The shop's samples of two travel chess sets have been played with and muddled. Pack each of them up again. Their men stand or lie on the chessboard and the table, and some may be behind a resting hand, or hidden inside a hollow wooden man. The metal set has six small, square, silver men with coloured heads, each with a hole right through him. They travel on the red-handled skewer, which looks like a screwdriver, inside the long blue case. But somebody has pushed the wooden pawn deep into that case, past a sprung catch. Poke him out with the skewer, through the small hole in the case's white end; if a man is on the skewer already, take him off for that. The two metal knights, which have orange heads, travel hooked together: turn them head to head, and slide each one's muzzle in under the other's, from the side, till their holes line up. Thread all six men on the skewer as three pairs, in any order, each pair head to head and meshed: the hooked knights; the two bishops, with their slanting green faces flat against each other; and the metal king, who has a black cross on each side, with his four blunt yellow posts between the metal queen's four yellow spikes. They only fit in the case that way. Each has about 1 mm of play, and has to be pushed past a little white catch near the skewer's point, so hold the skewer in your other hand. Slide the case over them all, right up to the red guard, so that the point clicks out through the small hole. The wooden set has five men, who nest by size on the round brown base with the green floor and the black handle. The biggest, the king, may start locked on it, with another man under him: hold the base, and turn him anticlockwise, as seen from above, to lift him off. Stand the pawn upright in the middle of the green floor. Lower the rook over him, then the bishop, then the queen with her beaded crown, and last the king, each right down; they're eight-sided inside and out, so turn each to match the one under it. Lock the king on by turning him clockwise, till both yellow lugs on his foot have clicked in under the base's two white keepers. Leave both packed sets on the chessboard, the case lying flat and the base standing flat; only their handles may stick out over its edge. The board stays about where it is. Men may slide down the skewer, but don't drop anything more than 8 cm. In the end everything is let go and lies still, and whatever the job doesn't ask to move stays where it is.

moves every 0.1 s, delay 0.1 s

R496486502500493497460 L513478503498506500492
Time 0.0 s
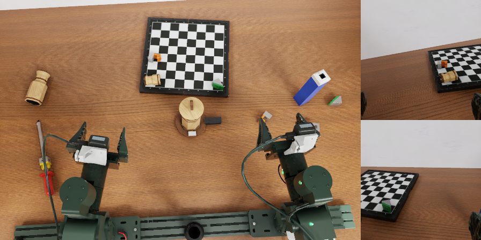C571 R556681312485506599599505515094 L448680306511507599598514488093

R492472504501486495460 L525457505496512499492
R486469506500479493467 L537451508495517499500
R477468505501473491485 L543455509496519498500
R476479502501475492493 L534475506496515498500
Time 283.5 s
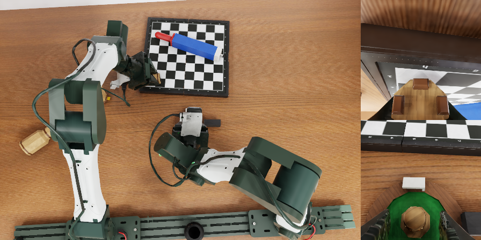C571 R501719322502556583600500498043 L477718357559580506491500600031

R497460485500496508500 L506454496514508508490
R507467488498492509500 L509469489517512513490
R518481495494486506500 L511482483517515516490
R519494501491481504500 L508491481516516518490
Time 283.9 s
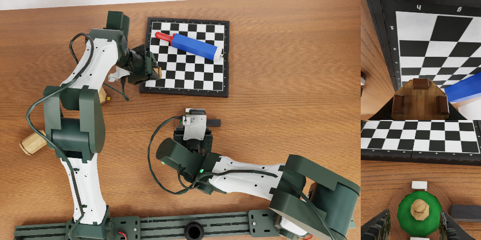C571 R503707317493556583600508503043 L480709355554584510500489599031

R516499504490476502500 L505491484518516519490
R512500502489472502500 L504488486519516520490
R509501500488470502500 L504486486520516520490
R507503498488468502500 L504486487520516520490
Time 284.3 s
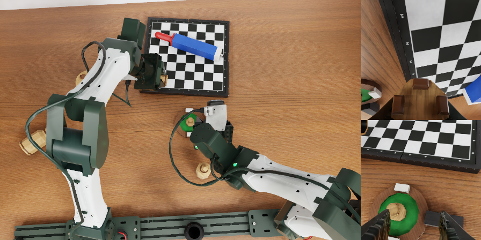C571 R513706321477562575597513519043 L484709350542589516518475595031

R505502498488467503500 L503488486520516520490
R503500497489467504500 L502488487519516520490
R503500495488466506500 L502488487519516520490
R502497495489466508500 L502487488520516520490
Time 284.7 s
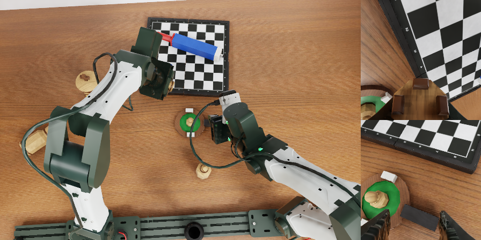C571 R522710321463573558591517537043 L487708345532592525537464586031

R499488500491466511500 L502487487520515520490
R497483503493466512500 L501486487519515521490
R499480505495467513500 L501486488519515521490
R500478507496468514500 L500486489520515521490
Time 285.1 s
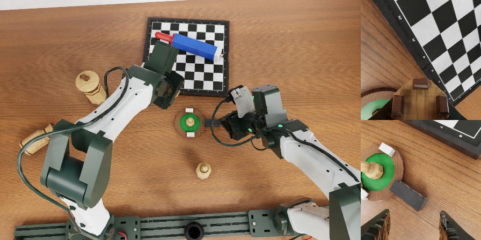C571 R528710321448578534579530553043 L491707340522591536556458571031

R495479507501475513500 L500486488520515521490
R490480507506482512500 L500486488520514521490
R488483504506489510500 L500486488520514521490
R491486504503494508500 L499486489520514521490
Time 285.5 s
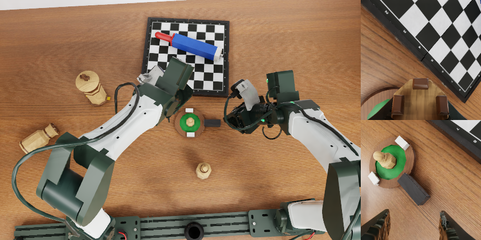C571 R528708321437575522566535566043 L495706336515586548573457553031

R493488504501496506500 L499485489520514521490
R494489505501497506500 L499485489520514521490
R495491504501498505500 L499487488519514521490
R497495502500499503500 L498490487519513522490
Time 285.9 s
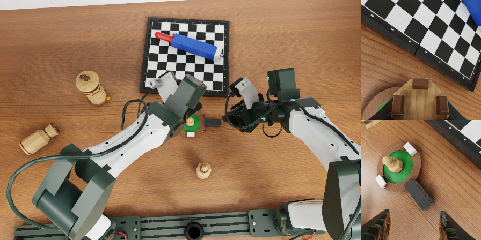C571 R527706322434572521562537569043 L498705332511579561586462533031

R498497501 L498491487518513523490
L498492487518513523490
L499491489519513523490
L499490488519513523490
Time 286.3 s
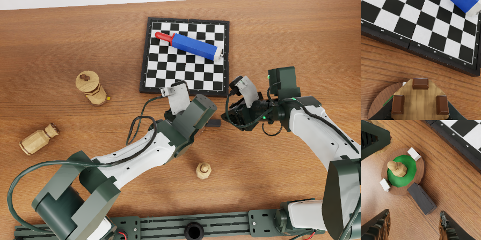C571 R526705322432571521561538569043 L501706328509570571596474514031

L498492488519513523490
L498494488518512522490
L494494491514508518490
L492498495509504514490
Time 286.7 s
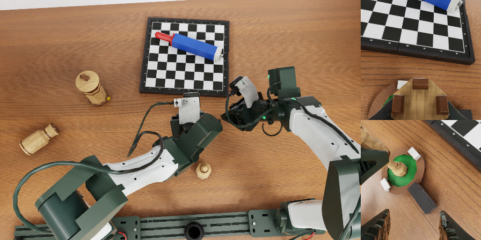C571 R526705322432571521561538569043 L504707324510559580599488496031

L491501498506501510490
L492504498505501507490
L492508497504500507490
L492509497503500507490
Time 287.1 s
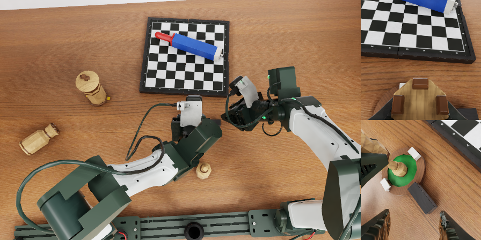C571 R526705322432571521561538569043 L504708325510556582599492494030

L494508497502500506490
L494506497502500505490
L494504497502500505490
L494502497503499505490
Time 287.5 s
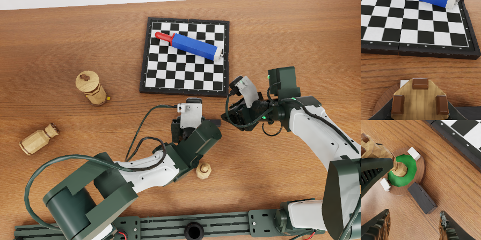C571 R526705322433571521562538569043 L503710325509557582600493493030

L494500497503499505490
L494499497502499505490
L493499497502499504490
L494498497502499504490
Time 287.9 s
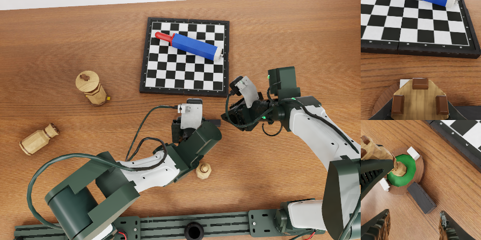C571 R526705322433571521562538569043 L503711324509556582600494494030

L494498498502500504490
L497496499502500502490
L498497500
L500496500
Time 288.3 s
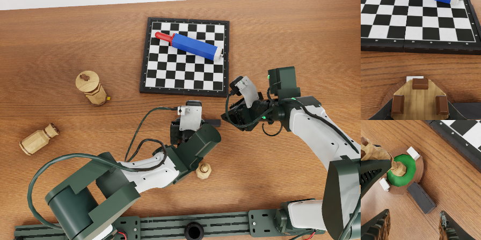C571 R526705322433571521562538569043 L502711324506556583600498494030

L501495501
L501496501
L502496501
L501498500
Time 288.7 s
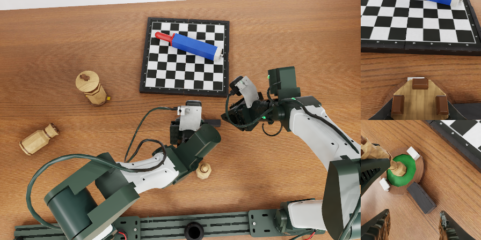C571 R526705322433571521562538569043 L502711324507555583600498494030

hold
hold
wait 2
L500506501
L500510502499499501490
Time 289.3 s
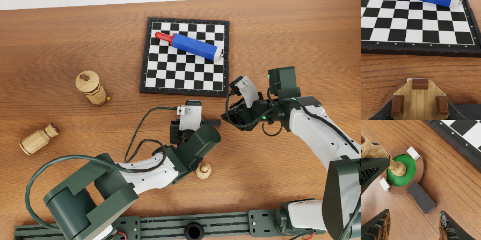C571 R526705322433571521562538569043 L502710324507554584600496494030

L499514502
L498515502498499502490
L499515502
L498517502498499502490
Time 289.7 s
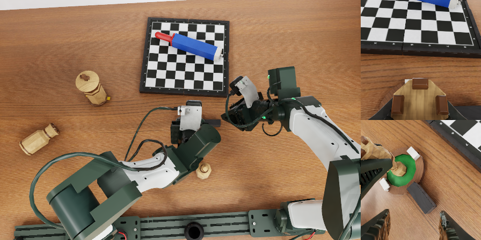C571 R526705322433571521562538569043 L503711325508554584600496494030

L497520501497499503490
L497520501497499504490
L497518501497499503490
L497514502498499502490
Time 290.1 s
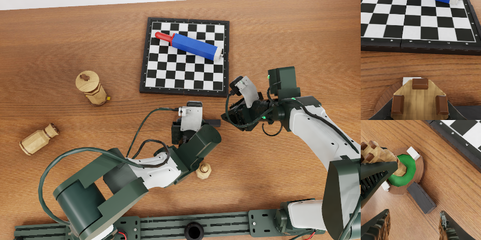C571 R526705322433571521562538569043 L503714325507555583600497494030

L498511502
L497510501498499502490
L496511501498499503490
L497510501498499502490
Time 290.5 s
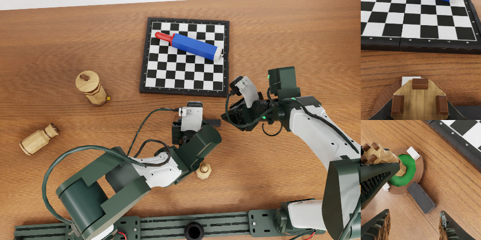C571 R526705322433571521562538569043 L503714325507554584600497494030

L497510501498499502490
L498507501
L499503501
hold
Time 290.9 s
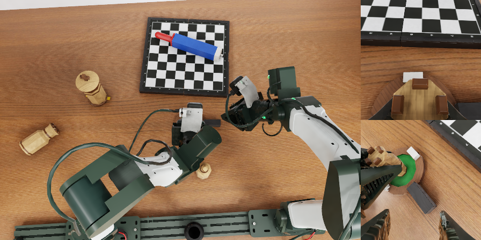C571 R526705322433571521562538569043 L502717324506556583600499494030

hold
hold
L500500501
L499501501
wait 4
L500500501501497499490
L500501500502494497490
L500500500503494497490
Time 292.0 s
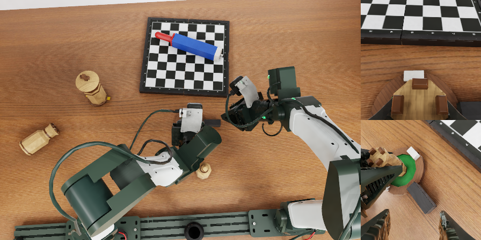C571 R526705322433571521562538569043 L502718324504556582600499495030

L501497500503496497490
L502496500502498499490
L503497499
L504497499
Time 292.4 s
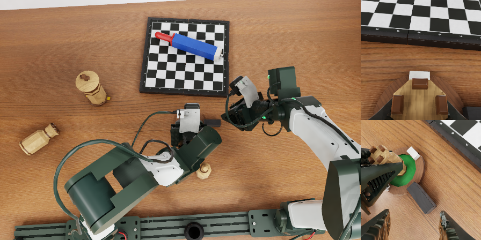C571 R526705322433571521562538569043 L501718325502555583600497499030

L504497499
L504497499
L504498499
L503498500
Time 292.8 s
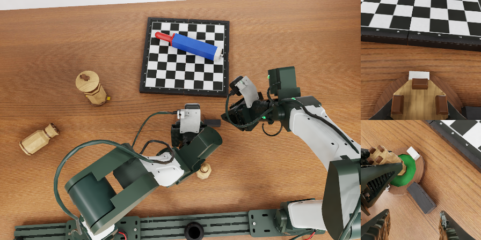C571 R526705322433571521562538569043 L501718325502554584600497500030

L502499500
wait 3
L498501500500498499490
L496501499501496499490
L496501499501497499490
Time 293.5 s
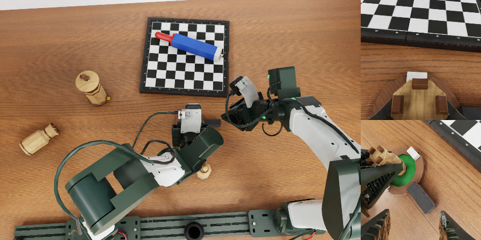C571 R526705322433571521562538569043 L501718325501554584600497501030

L497500500
L498501500
L498501500
L498501500
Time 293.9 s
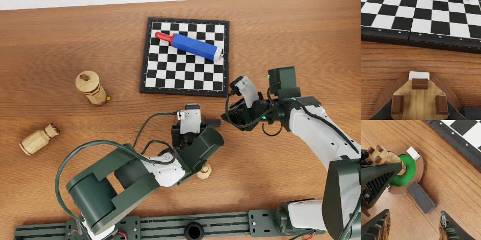C571 R526705322433571521562538569043 L501717325500553585600496502030

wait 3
L498501500
L498502499
L498502499
L498502499
L498502499
L498502499
L498502499
L498502499
L498501499
hold
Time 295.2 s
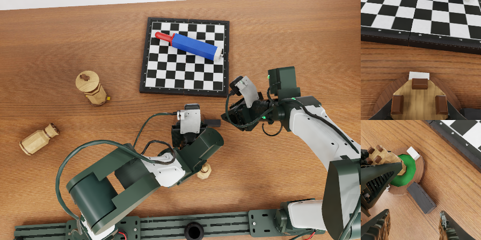C571 R526705322433571521562538569043 L501718325500553585600496502030

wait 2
L499502500
L499503499499500501490
L499504499
L499505499
L499505499
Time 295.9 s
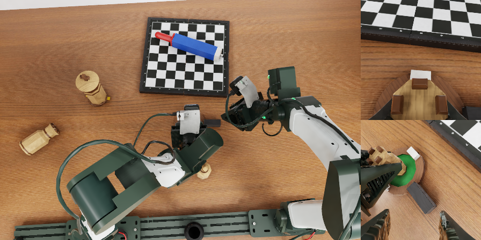C571 R526705322433571521562538569043 L501718324500554584600496502030

L499504499
L499504499
L499503499
L499503499
L499503499
L499503499
L499503499
L499503499
L499503499
L499503499
L500503499
L500503499
L499502499
L499502499
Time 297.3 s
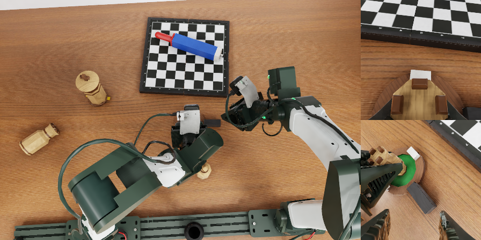C571 R526705322433571521562538569043 L501719325500553585600496502030

L499502499
L499502499
L500502499
L500502499
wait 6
L501494502501501500490
L503486504502502499490
L503486503
L504487503
L503490502501502499490
L503493502
L502496501500501500490
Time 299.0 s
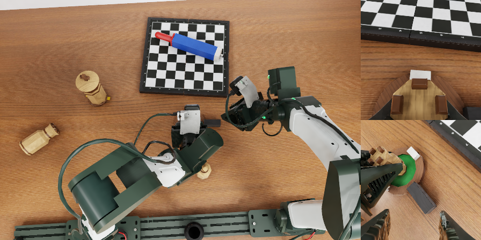C571 R526705322433571521562538569043 L501718325500553585600497502030

L501498501
L502498501
L502498501
L502498501
L502498501
L502498501
L502498501
L502498501
L502498501
L502498501
L501498501
L501497501
L501498501
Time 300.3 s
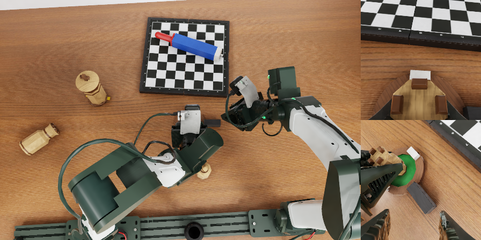C571 R526705322433571521562538569043 L501719325500553585600497501030

L500497501
L501492504
L501492504503499498490
L500492504503499498490
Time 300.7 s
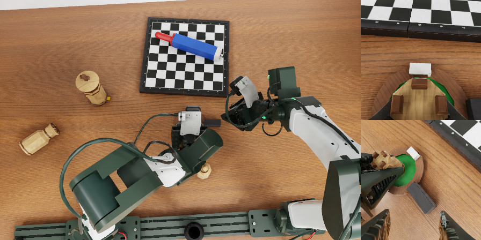C571 R526705322433571521562538569043 L501720324501556583600499499030

L500492503
L499494502
L499494502
L499494502
L499495501
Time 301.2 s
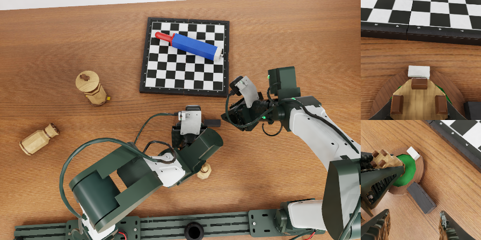C571 R526705322433571521562538569043 L501720324501555584600498500030

L499496501
hold
hold
hold
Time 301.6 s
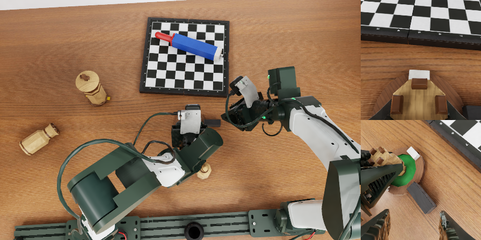C571 R526705322433571521562538569043 L501719324501554584600498500030

hold
hold
L500502500499500501490
L500503499
L500503499
L500503499
L500503499
L500503499
L500503499
L500503500
L500502500
L500502500
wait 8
L502504500
L503506499
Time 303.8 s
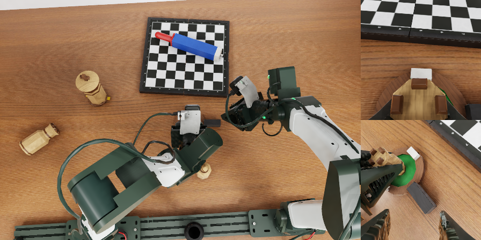C571 R526705322433571521562538569043 L501719324500555584600499500030

L504506500
L505504500
L506504501
L506502501
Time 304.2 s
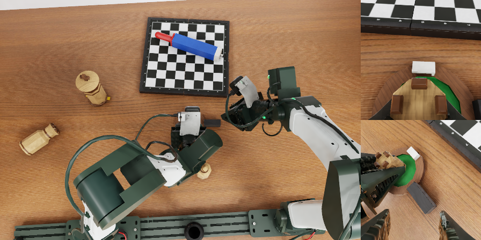C571 R526705322433571521562538569043 L500722324499555583600500500030

L505501500
L504501500
L504501500
L504501499
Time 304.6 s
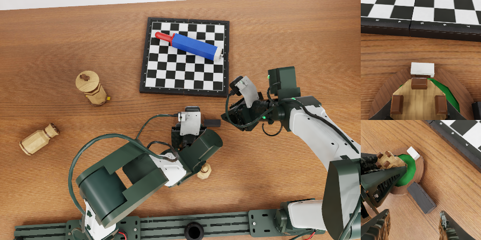C571 R526705322433571521562538569043 L500722324499555584600500501030

L505501499
L503501499
L503501499
L503501499
